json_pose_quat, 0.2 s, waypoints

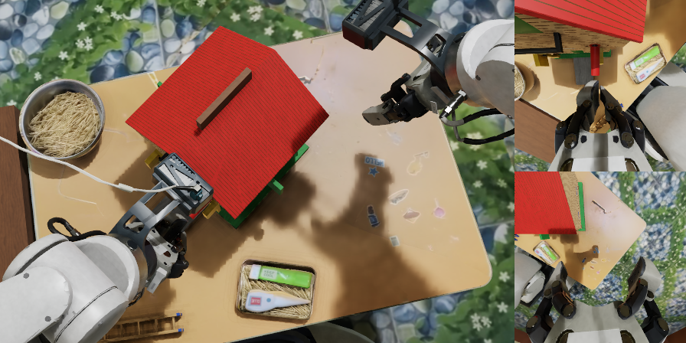R 429 -200 232, 32 27 -91, 65 -76 0, 112. L 303 90 121, 31 -38 -87, -77 -64 1, 0. Camera 164 8 949, 25 -4 -97, -14 -99 0
{"right": {"position": [0.429, -0.200, 0.232], "rotation": [0.074, -0.916, -0.339, -0.201], "gripper": 0.112}, "left": {"position": [0.303, 0.090, 0.121], "rotation": [0.111, 0.875, -0.410, 0.230], "gripper": 0.000}}

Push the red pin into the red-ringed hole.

{"left": {"position": [0.306, 0.088, 0.120], "rotation": [0.111, 0.875, -0.410, 0.231]}}
